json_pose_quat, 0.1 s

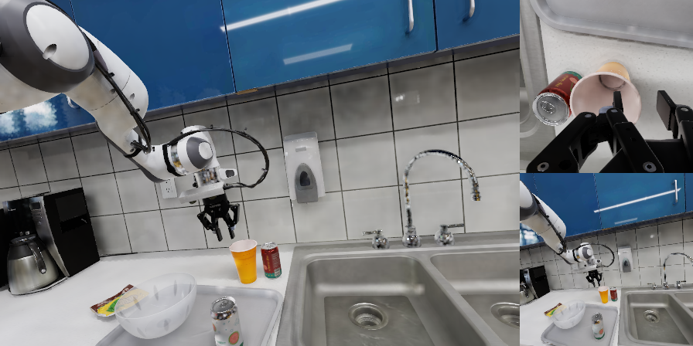R 651 -64 164, 1 -12 -99, -2 99 -12, 39. Camera -64 -371 430, 97 23 -11, 21 -97 -15
{"arm": {"position": [0.651, -0.064, 0.164], "rotation": [0.006, -0.010, 0.998, -0.059], "gripper": 0.039}}

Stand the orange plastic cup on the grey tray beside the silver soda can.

{"arm": {"position": [0.670, -0.062, 0.159], "rotation": [-0.003, 0.002, 0.997, -0.083], "gripper": 0.040}}
